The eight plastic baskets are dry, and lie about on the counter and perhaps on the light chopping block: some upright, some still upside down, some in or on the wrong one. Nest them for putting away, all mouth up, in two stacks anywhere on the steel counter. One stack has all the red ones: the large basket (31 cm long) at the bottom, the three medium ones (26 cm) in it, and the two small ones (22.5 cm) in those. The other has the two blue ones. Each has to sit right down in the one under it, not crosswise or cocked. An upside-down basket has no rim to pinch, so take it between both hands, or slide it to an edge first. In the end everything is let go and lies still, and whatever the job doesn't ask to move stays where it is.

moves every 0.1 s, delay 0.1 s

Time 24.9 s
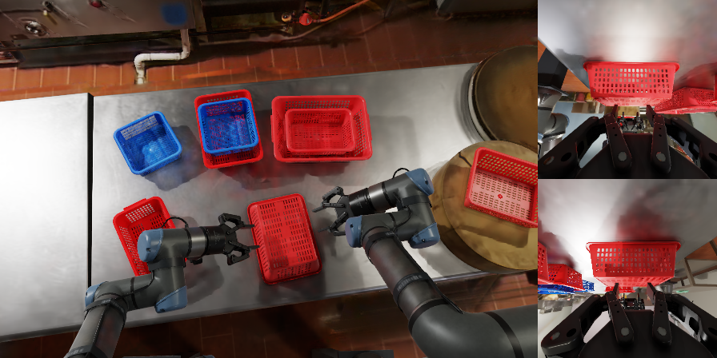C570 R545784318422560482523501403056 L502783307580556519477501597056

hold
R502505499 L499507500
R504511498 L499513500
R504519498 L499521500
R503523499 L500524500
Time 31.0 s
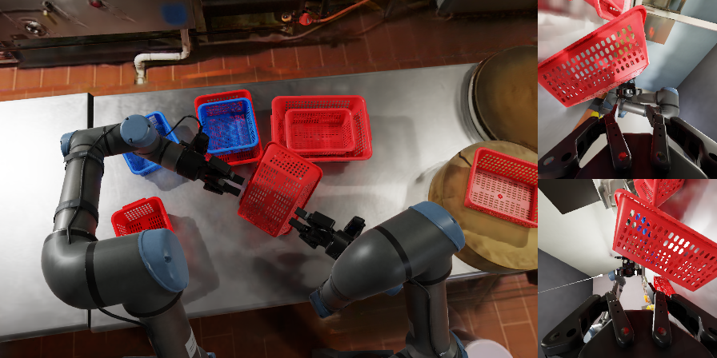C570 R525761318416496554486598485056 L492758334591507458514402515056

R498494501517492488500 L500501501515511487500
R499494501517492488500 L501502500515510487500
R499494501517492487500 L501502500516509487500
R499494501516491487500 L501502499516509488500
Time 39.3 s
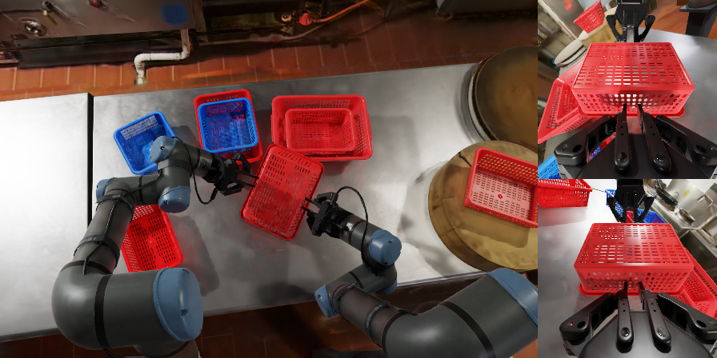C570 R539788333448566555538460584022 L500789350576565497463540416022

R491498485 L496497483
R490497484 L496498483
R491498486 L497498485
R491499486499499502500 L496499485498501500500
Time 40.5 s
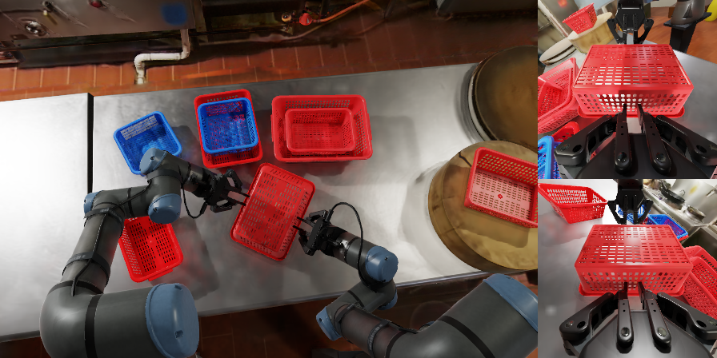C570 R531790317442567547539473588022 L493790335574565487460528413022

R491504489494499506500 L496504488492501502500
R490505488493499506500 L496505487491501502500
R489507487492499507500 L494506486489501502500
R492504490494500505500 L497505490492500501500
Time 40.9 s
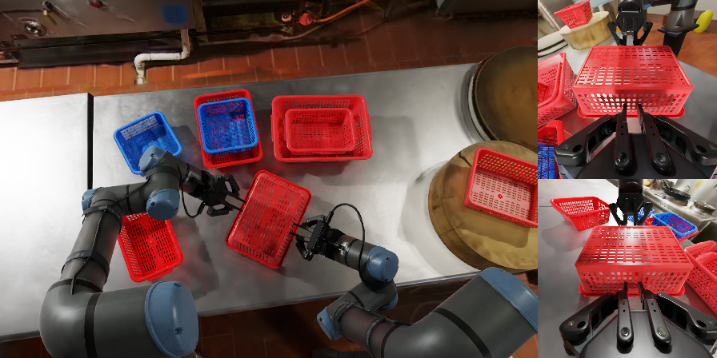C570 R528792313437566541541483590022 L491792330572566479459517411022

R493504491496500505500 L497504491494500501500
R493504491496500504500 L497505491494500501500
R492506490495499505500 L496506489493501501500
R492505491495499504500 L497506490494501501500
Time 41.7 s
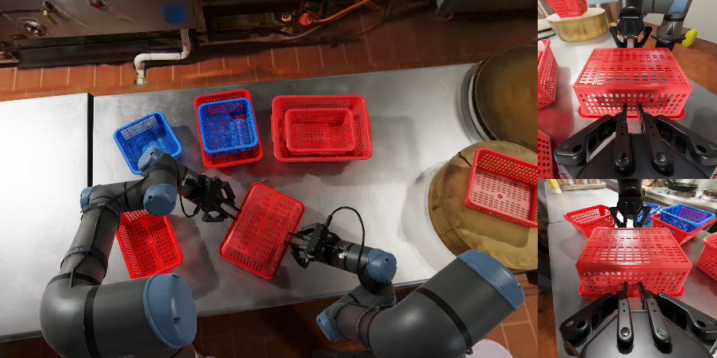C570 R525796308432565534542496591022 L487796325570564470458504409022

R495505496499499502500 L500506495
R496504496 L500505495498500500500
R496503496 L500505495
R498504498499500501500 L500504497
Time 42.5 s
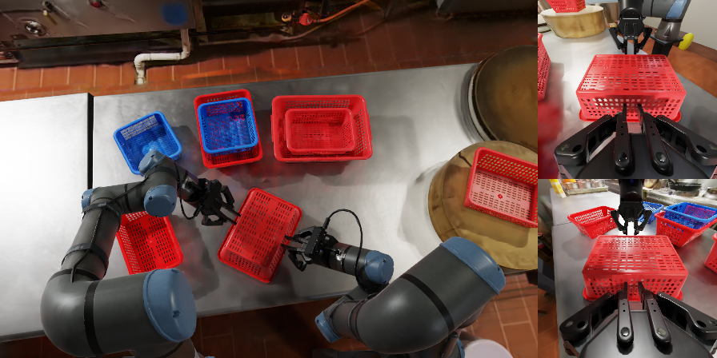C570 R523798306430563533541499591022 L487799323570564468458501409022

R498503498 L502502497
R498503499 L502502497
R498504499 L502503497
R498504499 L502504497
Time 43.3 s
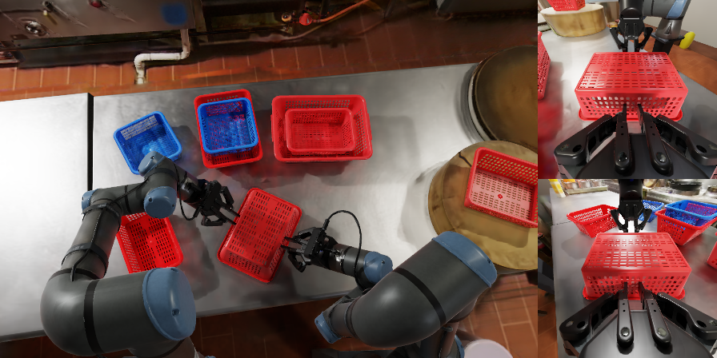C570 R523799305430563533542499591022 L487801322570564469458501409022

R497506499 L502503499
R496506500 L502504499
R495507500 L502503499
R500500500 L500500500
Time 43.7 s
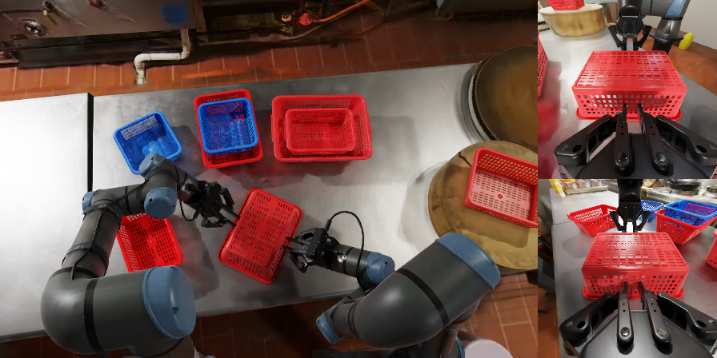C570 R524800305430563533541499591022 L486801322570564468458501409022

R500500500 L500500500
R507493497 L495497500
R505494498 L497497501
R503499498 L497498502
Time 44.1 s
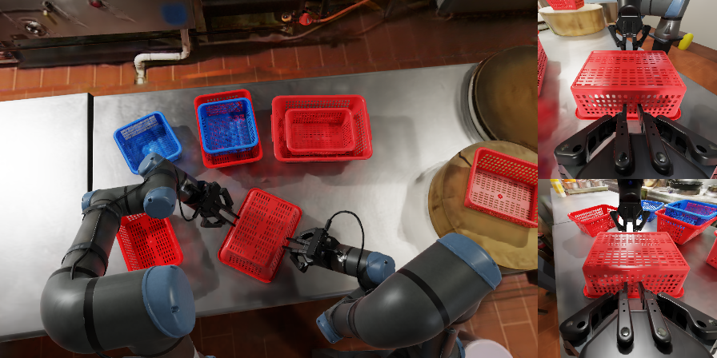C570 R525799305430563532541499591022 L485801322570563468458501409022

hold
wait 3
R502505500501501501490 L498502503500500499490
R504509501501501502490 L497505506499500499490
R504513501500501502490 L498508507498499498490
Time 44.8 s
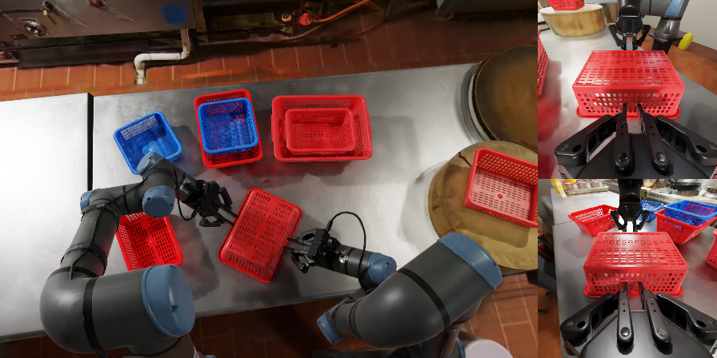C570 R526801305429562533542499591012 L485802323571563468458501409012

R502513502500500502500 L501508506498499498500
R499509503 L502506503
R498506503 L502503501
R498501502 L502502500
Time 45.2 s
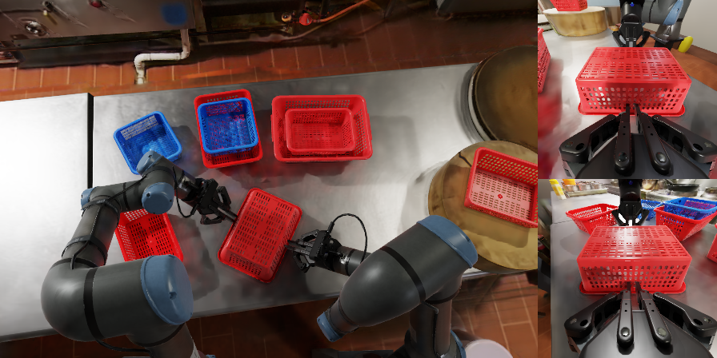C570 R526804306428561533542500591012 L485804325572561468459500409011

hold
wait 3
R499500501 L502501498499500499500
R497500502500501501500 L503502497
R497500502 L503502497
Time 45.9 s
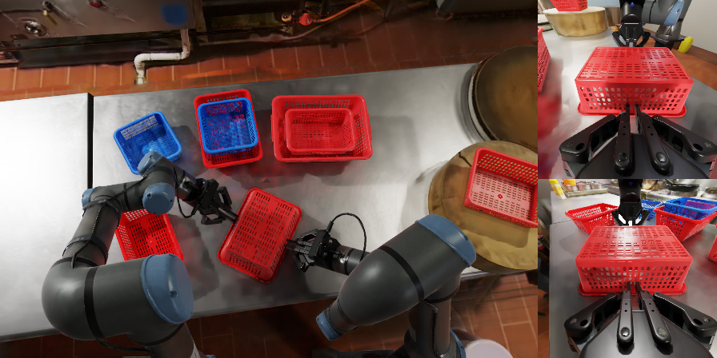C570 R525804306428561533542500591012 L486804324573560467459500409011

L501502499
hold
hold
hold
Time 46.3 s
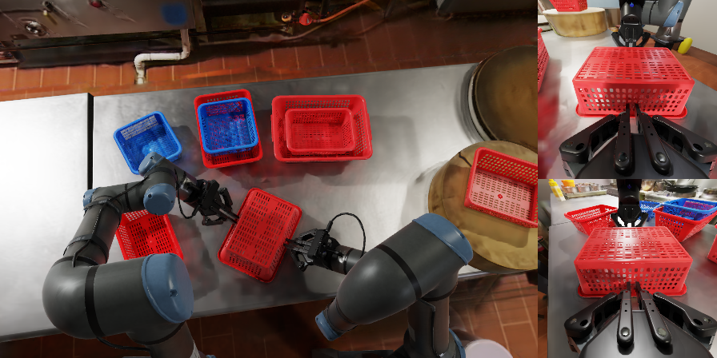C570 R525804306428560534543500590012 L486805324573560467459500409012

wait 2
L501500500
R499500500 L502500499
R499500501 L502500499
R498500501 L502500499
R498500501 L502499498
R498493500 L503492498
R498486500 L503485498
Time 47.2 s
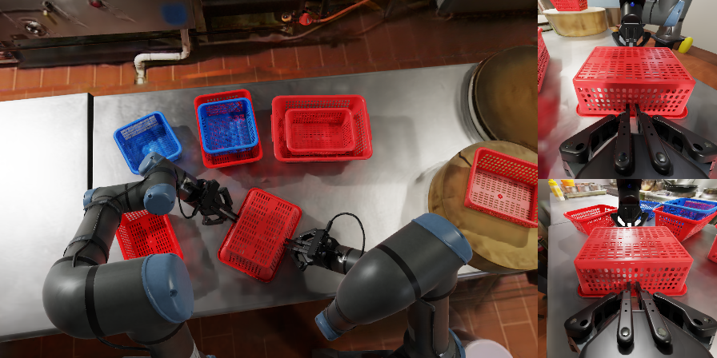C570 R525804306428561534543500590012 L486804324573561467459500409012

R497474501499500501500 L501474499497501500500
R496467502497501503500 L500468500495502500500
R492461503493502507500 L497464502489503501500
R489461504490503511500 L495463504486503502500
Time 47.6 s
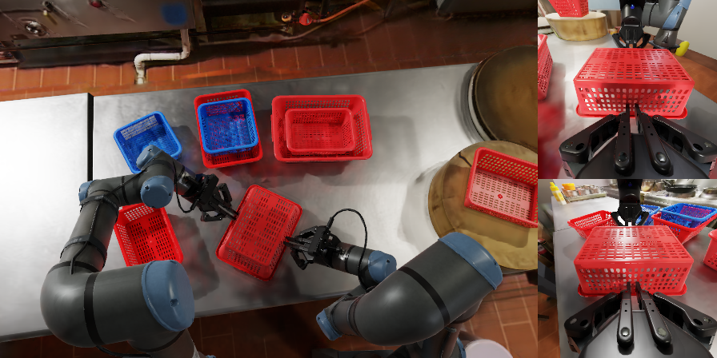C570 R524794307427560532544505590012 L485794325572559463457495410012

R487465504487504514500 L494467505481503503500
R487468504486505515500 L494471505480503503500
R487472505485505515500 L494476505478502503500
R486474505486505515500 L494477506478502503500
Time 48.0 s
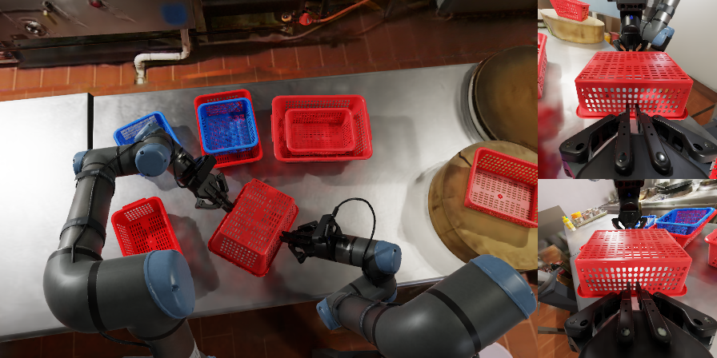C570 R519783308419552527546529584012 L482783328568551447455472415012

R486476505486506515500 L494479506478501504500
R486477505487507515500 L494480506479502504500
R486478506487508515500 L493481506479501504500
R486479506487508515500 L493482507479501504500
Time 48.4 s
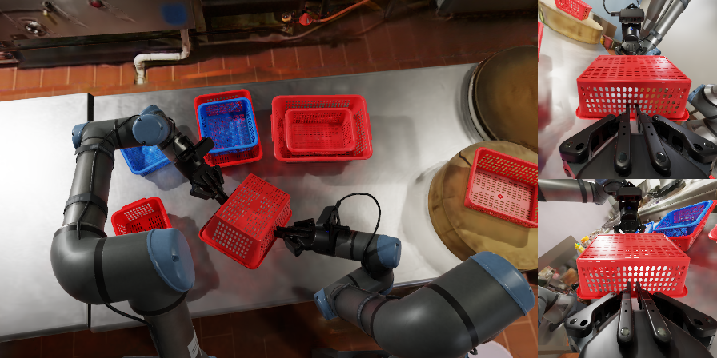C570 R514775310412541526545551573012 L479775331565538435456449426012

R485481505487508515500 L493483507479500504500
R485482505487508515500 L493484507479500505500
R490489503492506510500 L496490504487499503500
R496495502497503504500 L500495501494500501500
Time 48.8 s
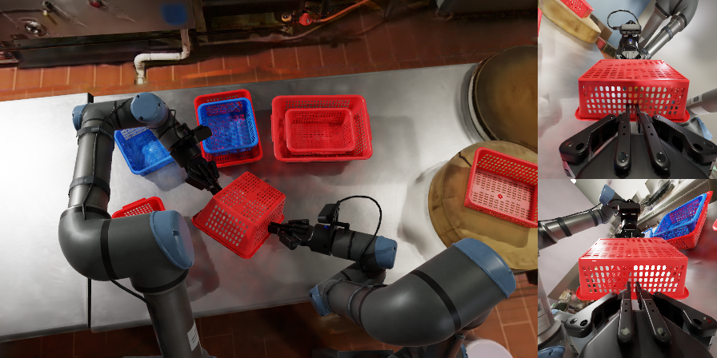C570 R510769311409530529541570559012 L475770334564525427459431441012

L502499498
L503498499
L502499498
L502499498
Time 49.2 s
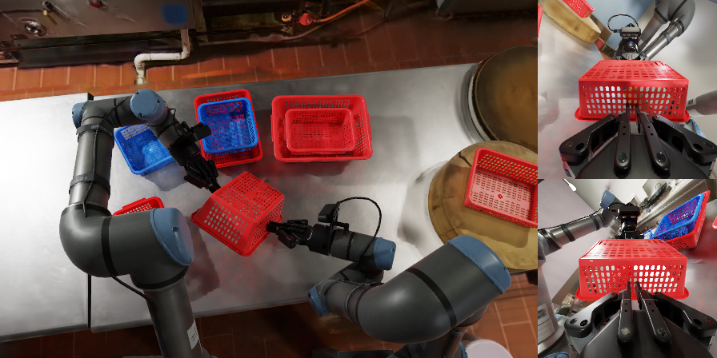C570 R510769311409530530542569559012 L475770334564525427459431441012

L502499498
L502499498
L502499498
L502499498
L502499498
L502499498
R495494502495503506500 L499494501492499502500
R490488504491507511500 L496489504485499504500
R486485505487510515500 L494487507481498507500
R487486505488510514500 L494488507481498507500
R488488505487510514500 L494489506481497507500
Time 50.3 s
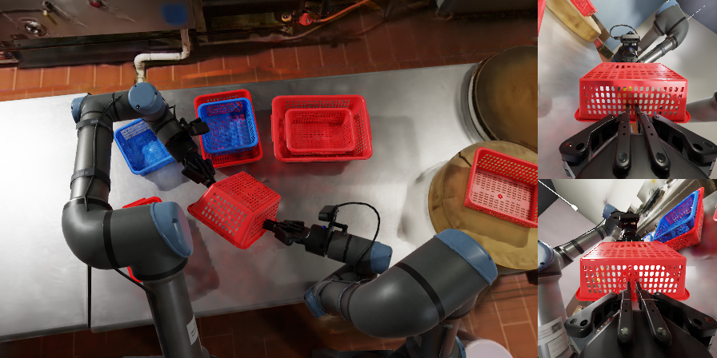C570 R506764312409520536536582545012 L473766336564515425465418454012

R489489505488510514500 L495489506481497507500
R490491504487511514500 L495491506482496508500
R491492504487511514500 L496491506482496509500
R492493503487511513500 L496493505483495510500
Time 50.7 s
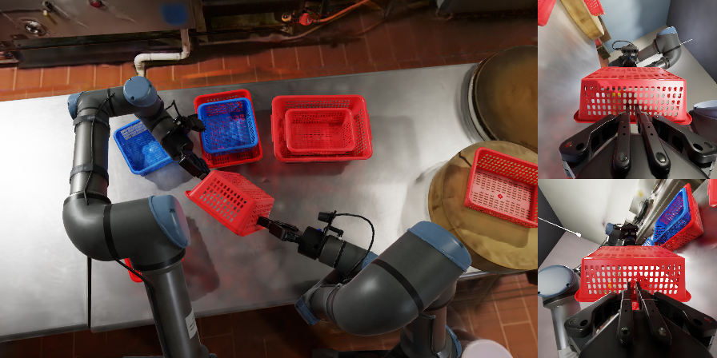C570 R503761314412511546525593526012 L470763338567503426475407473012

R494494503487510513500 L497493505483495510500
R496496501487510513500 L498495503483494511500
R497497501486510514500 L499496502483493511500
R498498500486510513500 L499497501484492512500
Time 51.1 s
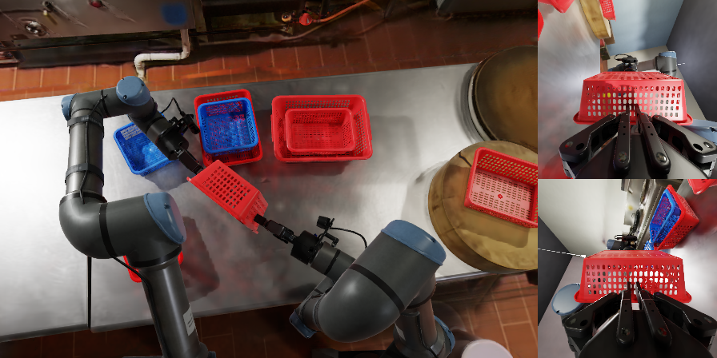C570 R501759315417505555511599508012 L469761340572497431489401493012

R499498500485510513500 L500495501485492512500
R500499500485509512500 L501495500485492513500
R500499500485509512500 L501495499486492514500
R500499501485509512500 L501495499486492514500
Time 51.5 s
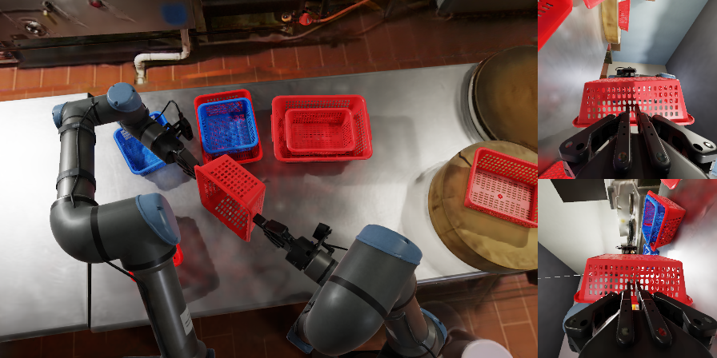C570 R501758315424504564495599488012 L469760340580497440505401512012

R499498500484509512500 L501495499486492514500
R499498500484509511500 L502495499486493515500
R500498500483509510500 L502495499487493516500
R500498500483508510500 L502495499487493516500
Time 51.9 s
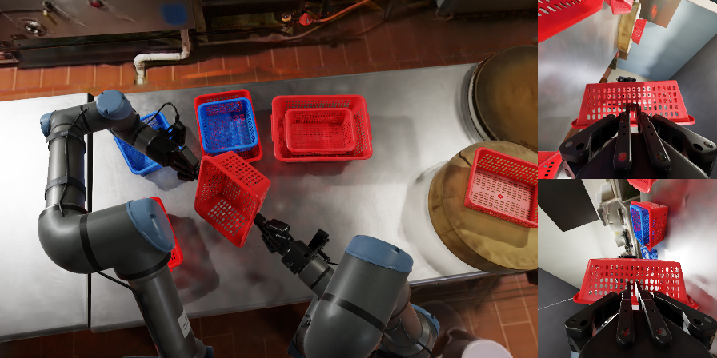C570 R501757315431507572479593470012 L469759341585503448521407530012

R500498500483508510500 L501495499487493516500
R500499499483507510500 L501495499488494516500
R501499499482507509500 L501495500488494516500
R501498500482507509500 L502495500488494517500
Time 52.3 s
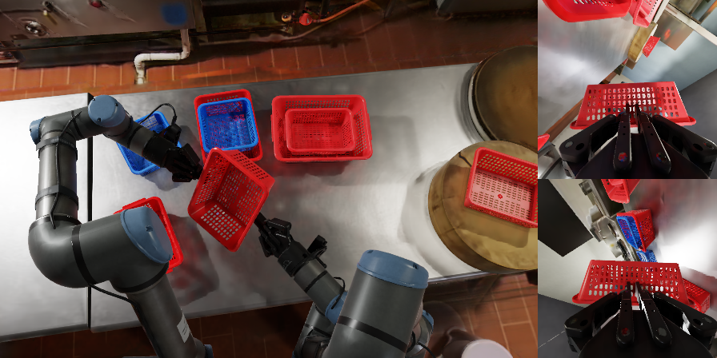C570 R501757315437516576465581454012 L469758341588512454535419546012

R501497501482507509500 L502495500488494517500
R501498501482506509500 L502495500489495518500
R501499501481505509500 L502496499489495518500
R501499501481504508500 L503496499489496518500
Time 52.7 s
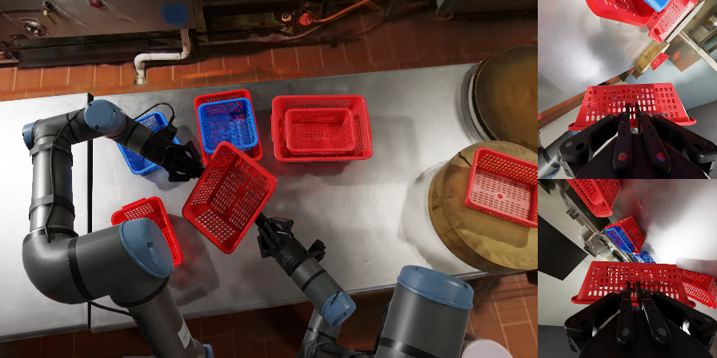C570 R502757315441527576453564440012 L469757342587525458548436560012

R500497501481504509500 L503496499488496518500
R500497501481504509500 L504496499488497518500
R500497501480504509500 L503497499488497518500
R500498501482503508500 L504497499490498516500
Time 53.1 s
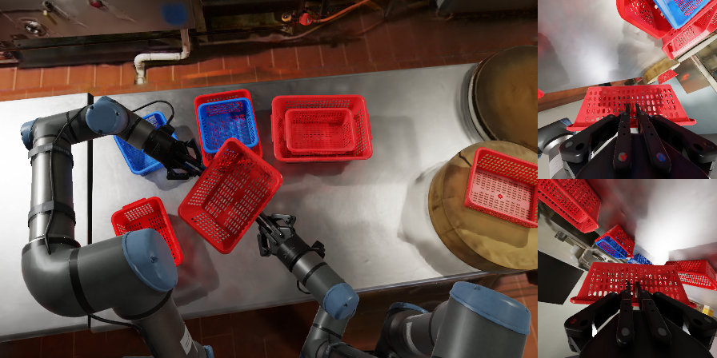C570 R503756316442540571443543430012 L469757342582538458556458571012

R500497501484502507500 L504497500491498515500
R500498501487501506500 L504496499493499512500
R500497501487500506500 L503497499492499512500
R500498501487500506500 L503497499492500512500
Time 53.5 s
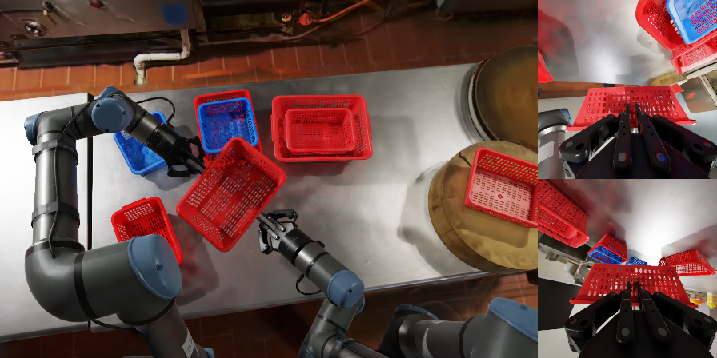C570 R503756316440548564439525424012 L469756343576547455560475576012

R500498501487501506500 L504497500492500512500
R500498501487501506500 L504499500492500511500
R500498501487500506500 L504499500491500511500
R500497501488500506500 L503500499491500512500
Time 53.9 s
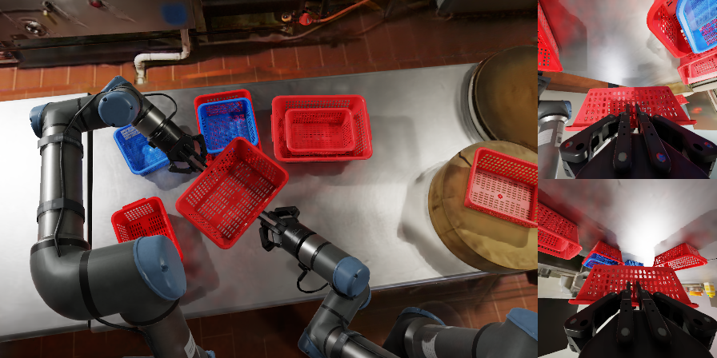C570 R503756317437554556437507422012 L470756344569553450562492578012

R499497501493500504500 L503499499494500507500
R499497500497500502500 L503500498498500503500
R499498500 L503499498
R499498500 L503499498
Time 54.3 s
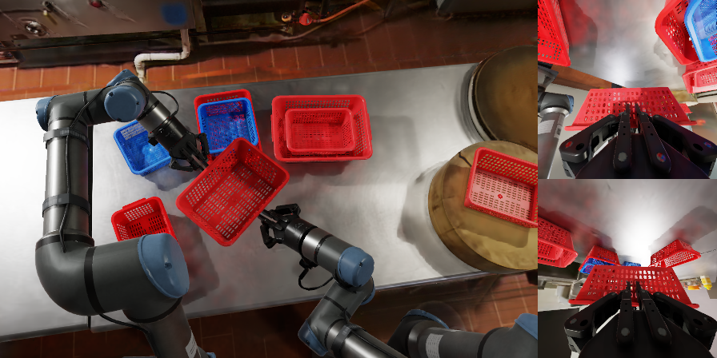C570 R504756317435556552437500422012 L470756344565555448563500578012

R499498500 L503498498
R498498500 L503498498
R498498500 L503498498
R498498500 L503498498
R499498500 L503498498
R499498500 L503498498
R499498500 L503498498
R499498500 L503498498
R505498498 L508498495
R511499496 L514498493
R521501493500497500500 L523500489499498500500
R527503493500496500500 L527502487499496500500
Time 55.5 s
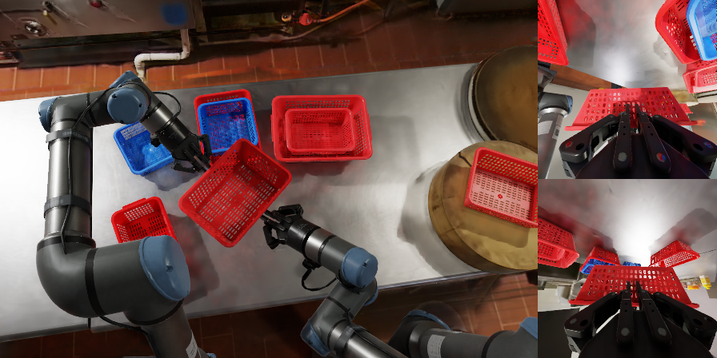C570 R507756316435556552438500422012 L473756343565556448562500578012

R535508493500492500500 L532507481499492499500
R540513493500490500500 L534510478500490499500
R544522495501485500500 L536520473500485500500
R546528497501482501500 L536526472500483500500
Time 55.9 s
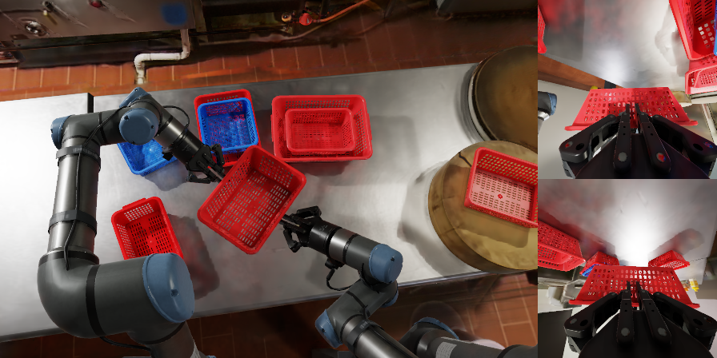C570 R521760314429556544448500415012 L484761336571555457552500585012

R541538500500480501500 L532536471499481500500
R536542502500480501500 L529541473499482499500
R525547503500484500500 L521546478499485500500
R518546503501488500500 L516546483500488500500
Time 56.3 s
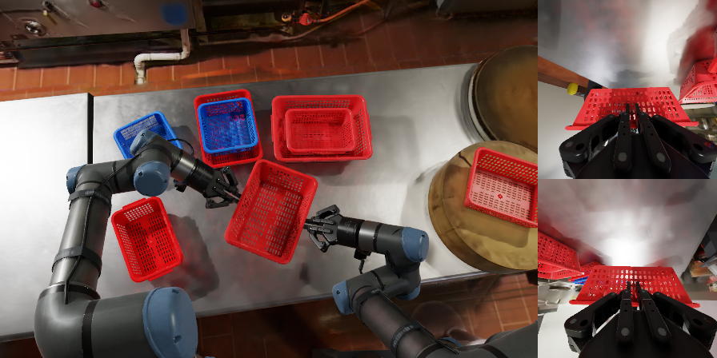C570 R535776315421555526469500405012 L494776327579555474531500595012

R507542501500493500500 L509542490500493500500
R503538501500496501500 L506539493500497499500
R499530500 L503532497
R499526500 L503528497
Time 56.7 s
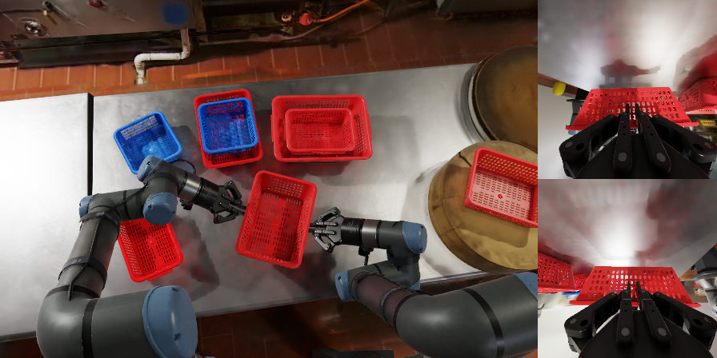C570 R538791315419556521475499403012 L496790325581555479525499597012

R498518500 L503520497
R498514499 L503516497
R502506498 L499508498
R506501497 L495504499
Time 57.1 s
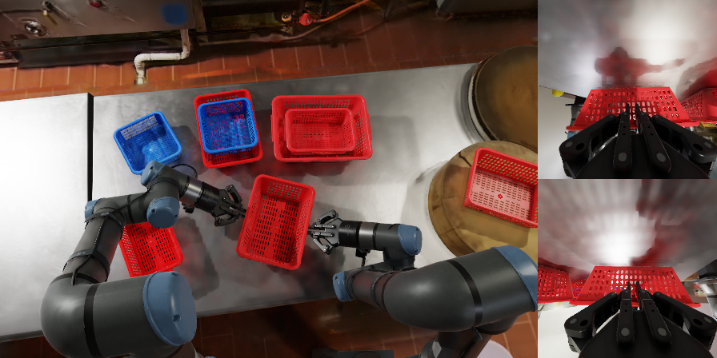C570 R538797315419555521475500403012 L496797325581555479525499597012

R511490496 L490492501
R515482496 L486483504
R522472495500501497500 L488475507503501501500
R527469495500501495500 L492473508506503501500
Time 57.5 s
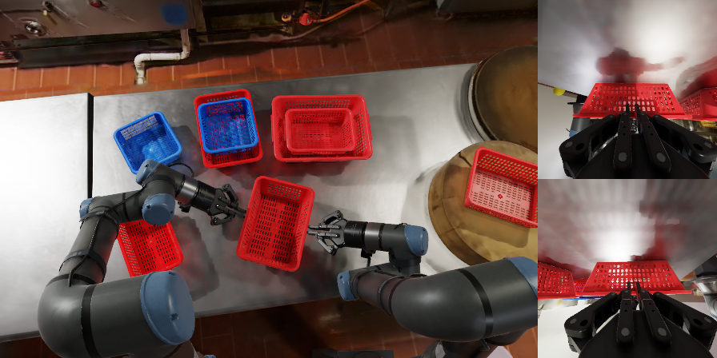C570 R543792314419556520475499403012 L492792326581555479526500597012

R539465495500502491530 L503473512514508502514
R547465497500502490530 L511474516520512503514
R559464498499503488529 L522475519528517504514
R565466500499503486516 L526475521531520505500
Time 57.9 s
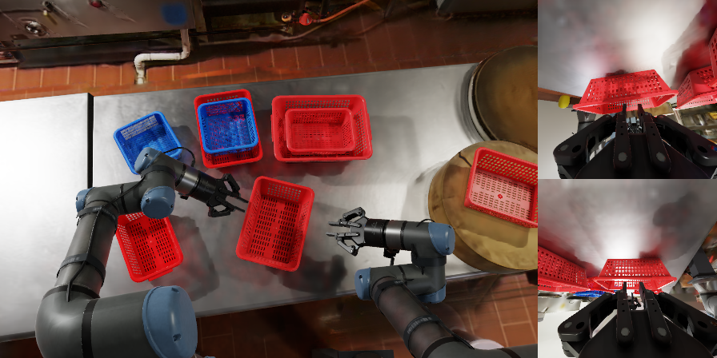C570 R559780313427565522473502404038 L495783331576562482538480590025

R572468501499503484500 L529476521533523505500
R574469501499503483500 L529477521532525506500
R577471501498503483500 L528478520531526507500
R577472501498503482500 L527479520531527508500
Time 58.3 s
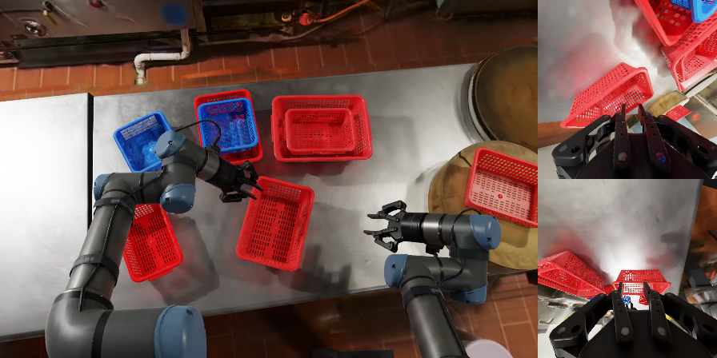C570 R582770313441577523470506405042 L504776338567573487561455565026

R578475502498503482500 L527482520530528509500
R578477501498504481500 L527484520529529509500
R579480501498504482500 L528488521526530510500
R579483501498504481500 L528490521525531510500
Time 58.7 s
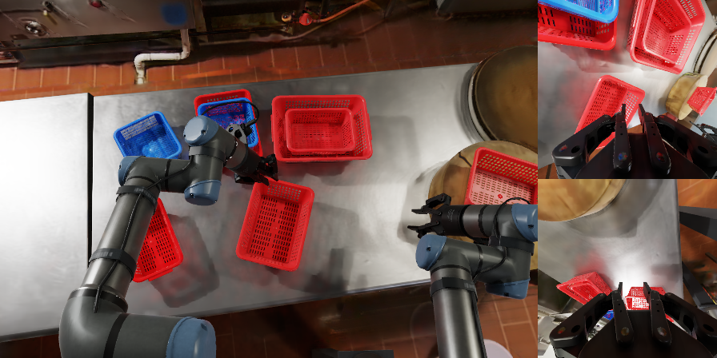C570 R614760315465591523468512406042 L515769347553585495584448513026

R580486501498503482500 L529493521524532512500
R580488501498503482500 L529496521523533512500
R581490501498503484500 L529500521521533513500
R581492501498503484500 L530502522519534513500
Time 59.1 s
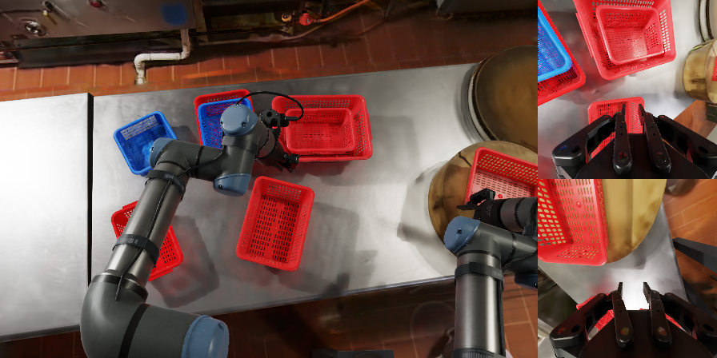C570 R643755316487597523467517407042 L525767355539592502586465464026

R575495500498503486500 L530506521518534514500
R570497501498502488500 L530509522517535515500
R557502502499502491500 L529513521515535516500
R549505503499501492500 L530514522514536516500
